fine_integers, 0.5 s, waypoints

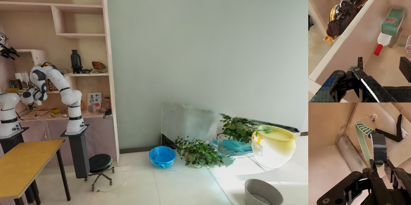R 351 330 140, 65 43 -63, -49 -39 -78, 21. L 299 311 715, 61 -42 -67, 8 88 -47, 60. Camera -1484 -930 711, 95 -12 -29, -12 -99 0
35127,33047,13955,-20649,10351,-5540,2100,29933,31089,71537,-1090,23921,-6422,5989

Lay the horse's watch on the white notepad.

45545,39974,7712,-18803,13026,-8324,482,29920,31111,71534,-1083,23914,-6425,6044
